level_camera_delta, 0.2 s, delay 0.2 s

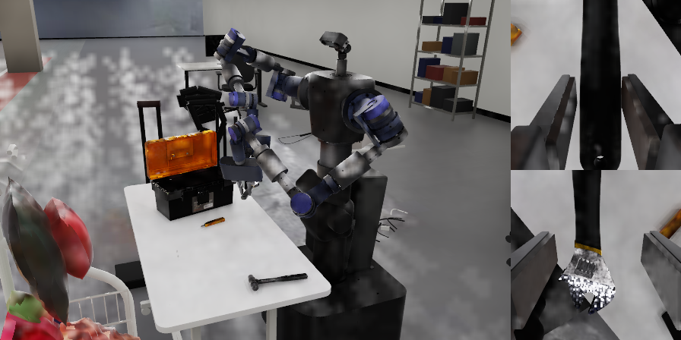R -25 661 1750, -5 99 -16, -96 -1 26, 49. L -38 704 1673, 12 91 41, 97 -1 -25, 25. Camera 901, 0 34 94, 100 0 0

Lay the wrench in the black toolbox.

R507524494501500500499 L500500500500500500475
